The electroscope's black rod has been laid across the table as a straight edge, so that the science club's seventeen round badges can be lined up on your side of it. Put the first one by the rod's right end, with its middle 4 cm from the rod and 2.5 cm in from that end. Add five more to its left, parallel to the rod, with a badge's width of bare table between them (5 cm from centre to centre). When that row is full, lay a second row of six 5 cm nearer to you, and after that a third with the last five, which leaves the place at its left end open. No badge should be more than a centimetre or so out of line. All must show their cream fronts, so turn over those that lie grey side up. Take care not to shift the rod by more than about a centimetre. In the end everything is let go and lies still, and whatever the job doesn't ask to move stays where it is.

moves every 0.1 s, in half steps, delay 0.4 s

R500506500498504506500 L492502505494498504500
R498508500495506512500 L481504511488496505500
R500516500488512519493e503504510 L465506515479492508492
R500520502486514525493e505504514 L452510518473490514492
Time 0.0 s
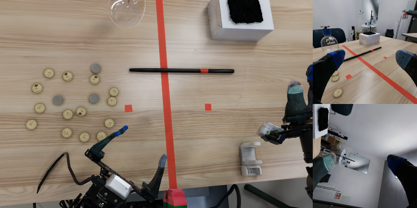C572 R598606293486500599462408495092e627591193 L532640262556481581582501443092e499603192

R494522502486514527491 L446510522471488516490
R496522502485516531495 L444512522469488516494
R496522502485518533492 L444512522467488515491
R498522504485518531494e479518506 L444510522466488517493
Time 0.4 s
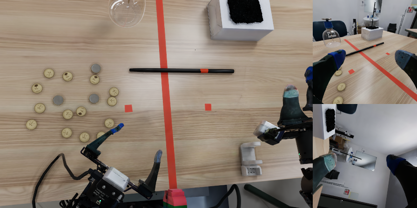C572 R599610292493506600471404504087e626592193 L528642264554493584584498446088e497602190

R496522504485518533492e479518506 L444508522466490517491
R496522504485518531494 L444506524467490515494
R496522502485518531492 L444506526467488515491
R496522502485518533494 L446506526469488516493
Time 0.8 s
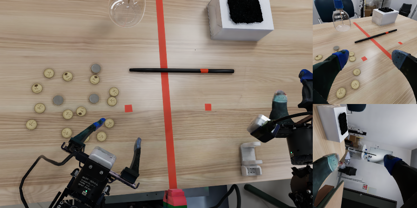C572 R599616292503518598492402518078e622595193 L518646269545519587589495455076e493598186

R498522504485520533492 L445504530469488516491
R502520506485520531494 L443502534470488518494
R502522504485520531492 L443498538472490518494
R502522504485520531495 L443498538471490516500
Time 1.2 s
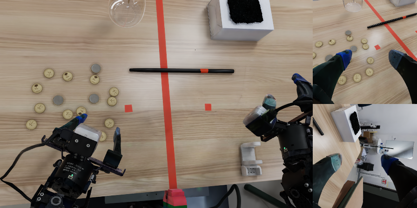C572 R598623291510532594516406530068e617599194 L508650272535546581593493464066e490595186

R502524504485520531492 L445494540475490516500
R504524504486520529494 L447492538479490514500
R502526504485520531492 L455496531481490513500
R502526504485520531494 L466498527483492511500
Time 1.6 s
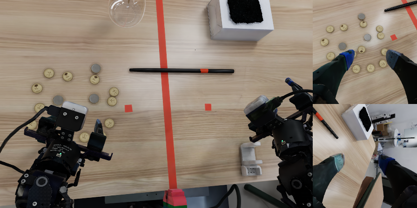C572 R598628290514546588541417537058e610602194 L498654275523569568596494473057e487596190

R502526504483520531492 L478494522491496507500
R502524504483520531494e492510525 L482492519496498504500
R502524504485520531492e500508526 L489494509
R504524504486520529494 L493494507
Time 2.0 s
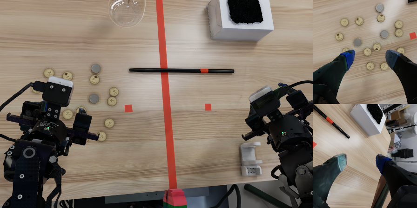C572 R598635290514559579562433539049e604604196 L489655279513582556598499480056e484597198

R506526504484520529500 L498494506
R502526506483520531500 L496494504
R502526506483520531500e508506529 L496496504
R500522504486518527500e518504526 L496496504
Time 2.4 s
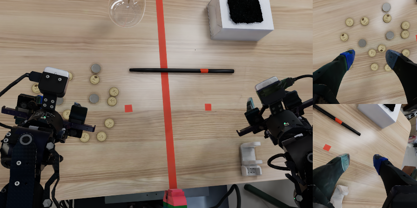C572 R597641289510572569580454537039e601606200 L487655281510584553598500482056e484597202

R508512505493512513500 L496496504
R502510506495510514500 L498494504
R504512506493512515500 L498494504
R504512506493512515500e515500517 L498494504
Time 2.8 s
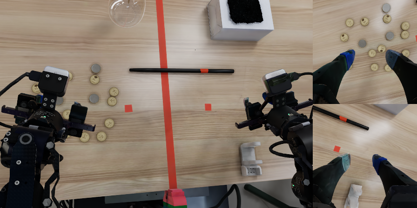C572 R597647289502582558593477530038e599608205 L487655282510584553598500482056e484597202

R500512504493510515500e517500515 L498494504
R504512504491508513500 L498496504
R502506506495506510500 L498496504
R504500506500506504500 L498496502
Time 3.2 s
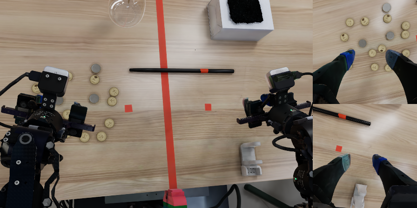C572 R597650289497585553596489524038e601608207 L487655282510584553598500482056e484597202

R502500506500504504500
R502498506e514498505
R502496506e514498503
R504496504
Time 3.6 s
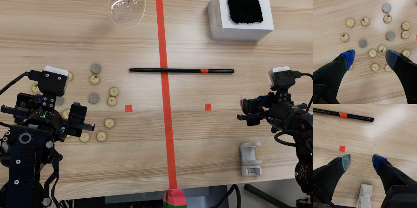C572 R597652288493587548598497520038e602608209 L486655282510584553598500482056e484597202

R500498504
R500496506
R500496506
R502498504
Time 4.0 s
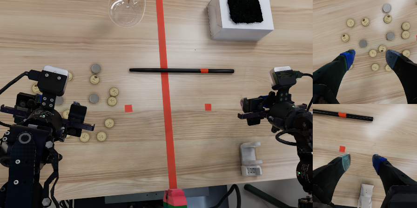C572 R597652289492588548598499518038e604608210 L486655282510584553598500482056e483597202

R502498504
R502498504
R500496504
R502496504
R502496506
R502496506
R500496506 L498510500500498500495
R502496504 L494518498500498500495
R502496504 L490534499500496500490
R500496506 L492546501500496500492
R500496506 L498548504500498498493
R502496504 L500542506500498498500
R500496504 L499532510
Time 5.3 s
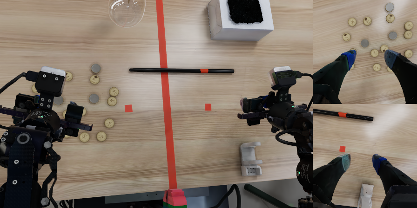C572 R597653288492588547598499518038e604608210 L484656282508584553599501483051e484597202

R500496506 L505528512
R502496506 L507520513
R502496506 L509514513
R502496506 L509516515
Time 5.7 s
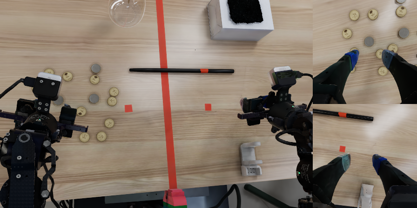C572 R597653288492588547598499518038e604608210 L482665282507584553599501485043e485599205

R502496504 L511524517
R500496506 L511526517
R502496506 L511524517
R502496504 L509516515
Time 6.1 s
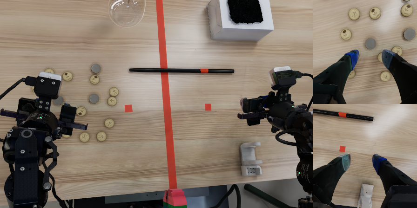C572 R597653288492588547598499518038e604608210 L482668283507584553599501485043e487600208

R502496504 L509512511
R500496506 L509508509500500498470
R502496506 L510504505500500498470
R502496504 L508504501500502500482
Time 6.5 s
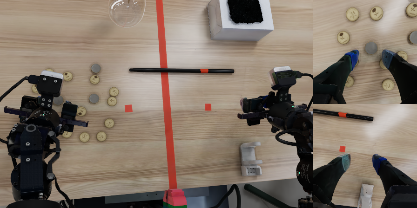C572 R597653288492588547598499518038e604608210 L482673286507584553599501485043e488602212

R500496504 L506504498500502500489
R500496506 L506484498500502500489
R502496506 L506462498498500500489
R500496506 L502468500
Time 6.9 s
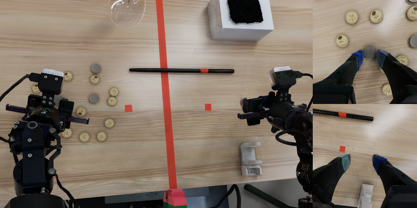C572 R597653288492588547598499518038e604608210 L483673287507584554599501486024e489602214

R502496504 L494488498
R502496506 L496504494
R502496506 L498504496
R500496504
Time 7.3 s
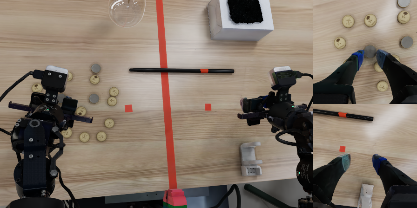C572 R597653288492588547598499518038e604608210 L485669288508584554599500484024e489602212

R500496504
R502496506
R502496506
R502496504
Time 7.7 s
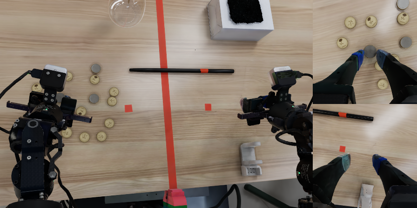C572 R597653288492588547598499518038e603608210 L484669287508584553599501485024e488601211

R502496504
R500496506
R500496506
R502496504
R490492503498500506500 L506492496506500495490
R478488500493500511500 L513486493513500491490
R462480501486502519500 L525476486519502485490
R450474500482502525500 L532470482522502480490
R442468501480502528500e501500538 L534466477526502476490
R440468499478502528500e511498539 L534464475528500476490
R440470497478498526500 L538464471528500476490
R440470495478498528500 L540464473528502474490
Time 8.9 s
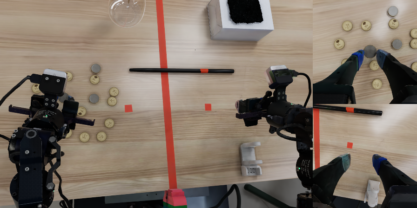C572 R592652286484591538598510518038e603608212 L488665287514577562599494485024e488601206

R438472495475500530500 L542464473526502472490
R434470495475502530500e531488541 L542464475526500472490
R438472493476500528500 L544462477528500472490
R446476494476498524500 L544462477530500472490
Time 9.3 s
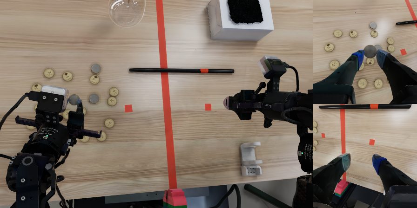C572 R580646284466591523594532514038e603608220 L494656284525559577597482482024e489600197

R440474495474498528504e515488539 L544462477530500472490e501492482
R442474493474500526500 L544464477528500472490e497492488
R446476494474500526500 L544470473524504474490
R440474493476500528500 L540464477528502474490
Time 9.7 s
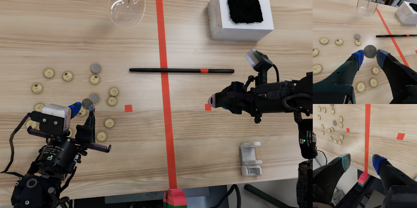C572 R566640282446584506584554505038e605607226 L502648280535536587592468476024e491599191

R436472493474500528500 L542464477528500474490
R434472493474500530500 L548464478528502472490e504504504
R435472491474500530500 L546464480528502472490e499506512
R437474489476500528500 L543466483526504476490
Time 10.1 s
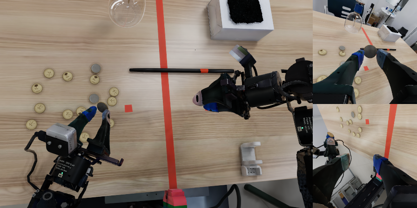C572 R555635279431571491572569494041e605605232 L509639277538509592585458469024e492599189

R460482495485500517500e493496513 L524474496519502485490
R466484495487500513500e497496512 L528480498515502485490
R472488498489502511500 L526478498515500485490e494506520
R470488498489502513500 L528478496515502485490e490504523
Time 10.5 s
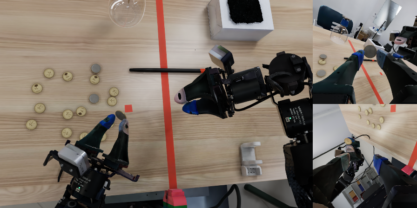C572 R542630277418553479556580480041e601605236 L517631272537483591577451459024e494600189

R476490500493500509500 L520486498509504493490
R482492501494500505500 L508488503508502497490
R482490503495502508500 L512488501508502495490
R480488500495502508500 L514488501509502493490
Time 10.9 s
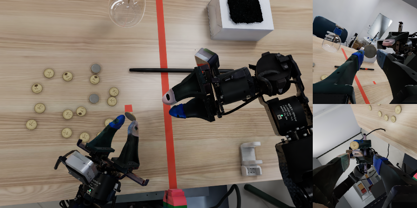C572 R535627275413541473548583472041e599604237 L522627270534469589572448454024e495601191

R484492501496502506500 L516488499507502493490e495504518
R488494501496502506500 L512492501506502495490e491502517
R488494501496502506500 L512492501506504496490
R486492501496502506500 L508490505506500496490
